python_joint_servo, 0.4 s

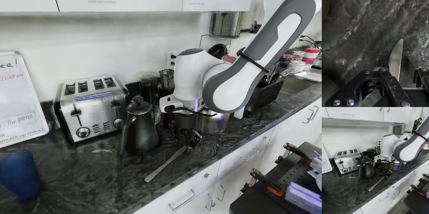R joints 24 15 17 -135 -7 149 -60, 382 342 159, 0 -1 -100, -97 -25 0, 33. Camera 54 634 583, 75 -44 -50, -52 -85 -3
arm.servo_j([0.413, 0.260, 0.303, -2.355, -0.125, 2.600, -1.041])
arm.gripper.move(0.033)

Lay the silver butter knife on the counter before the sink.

arm.servo_j([0.486, 0.262, 0.334, -2.261, -0.124, 2.498, -0.938])
